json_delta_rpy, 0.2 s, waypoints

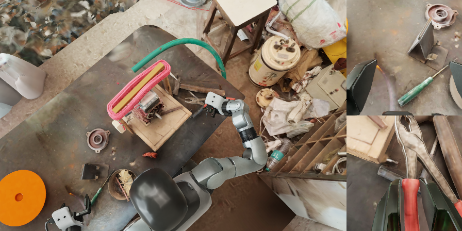R 196 -341 83, 61 30 -73, 46 -89 2, 19. L 223 288 141, 76 -28 -59, -32 -95 3, 82. Camera 66 -58 1008, 20 -15 -97, -64 -77 -1

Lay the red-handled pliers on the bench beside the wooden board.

{"right": {"position": {"x": 2.7, "y": 0.2, "z": 4.7}, "rotation": {"roll": -0.2, "pitch": -1.1, "yaw": 0.3}, "grip": 0.00}, "left": {"position": {"x": 0.0, "y": 0.2, "z": 0.1}, "rotation": {"roll": 0.1, "pitch": 0.0, "yaw": 0.0}}}
